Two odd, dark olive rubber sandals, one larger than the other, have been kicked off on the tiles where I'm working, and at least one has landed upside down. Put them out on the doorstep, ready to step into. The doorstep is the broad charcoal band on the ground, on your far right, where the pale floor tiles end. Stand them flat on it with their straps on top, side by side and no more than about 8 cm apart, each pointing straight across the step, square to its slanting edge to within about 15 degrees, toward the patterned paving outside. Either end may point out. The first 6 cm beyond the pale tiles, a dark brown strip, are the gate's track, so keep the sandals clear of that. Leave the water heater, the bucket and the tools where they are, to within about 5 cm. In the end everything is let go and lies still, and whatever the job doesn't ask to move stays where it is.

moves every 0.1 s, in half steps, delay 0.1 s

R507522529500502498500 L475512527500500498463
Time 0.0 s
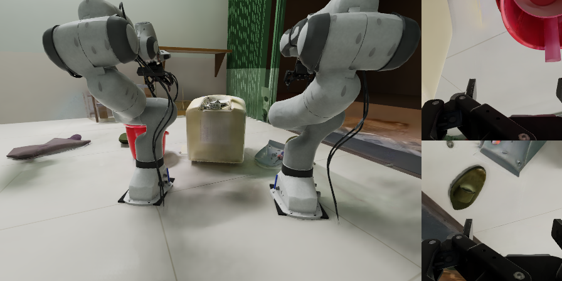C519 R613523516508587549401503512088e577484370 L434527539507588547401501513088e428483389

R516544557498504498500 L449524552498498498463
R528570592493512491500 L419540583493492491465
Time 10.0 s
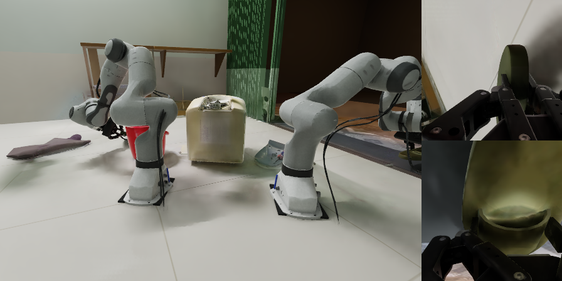C519 R788603500549586515470500595076e660503447 L356601581549556567464583457020e408484505

R542554514
R527552507
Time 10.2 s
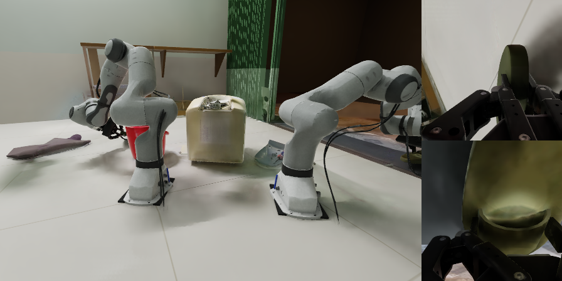C519 R793609502550585516470500595076e663512448 L356601581549556567464583457020e408484505

R512540503
R508534499
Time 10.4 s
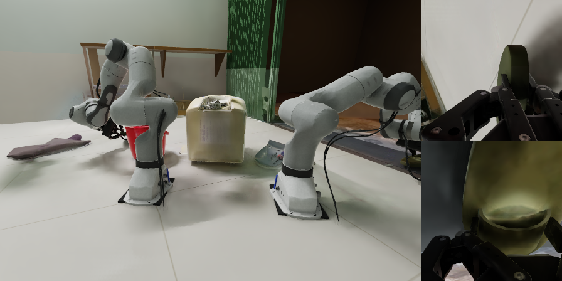C519 R795614503550585515470500595076e665518450 L356601581549556567464583457020e408484505

R506516499
R504504500
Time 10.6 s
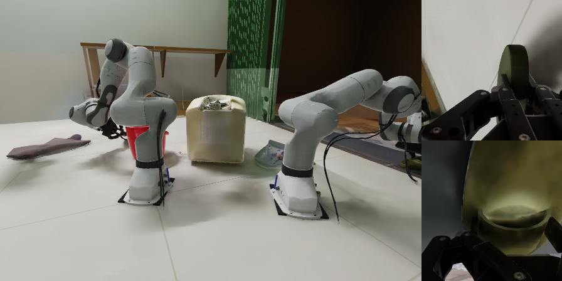C519 R796616503550585515470500595076e665520450 L356601581549556567464583457020e408484505

hold
R500504498
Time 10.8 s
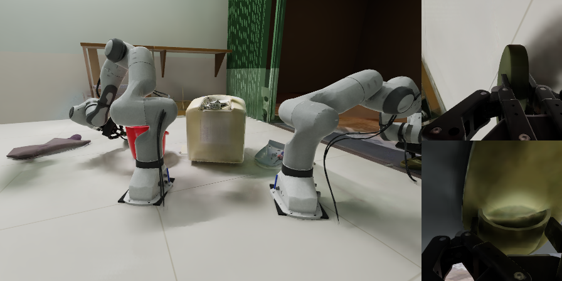C519 R796617503550585516470500595076e665521450 L356601581549556567464583457020e408484505

R500504498
R500504498
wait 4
R500502498500500500514 L504464504
R500500498500500500513 L509428507
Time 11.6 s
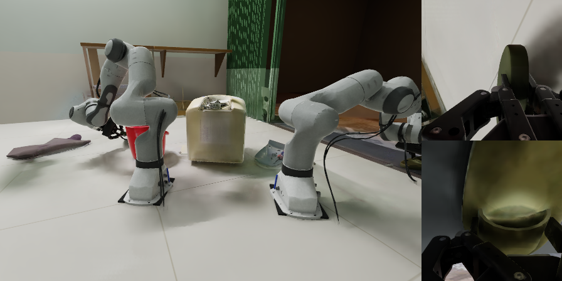C519 R796617503550585516470500595076e665521450 L356600581549556567464583457020e408483504

R475472497500500500513 L528388515500508504490
R454440499500500500506 L542382518501514508490
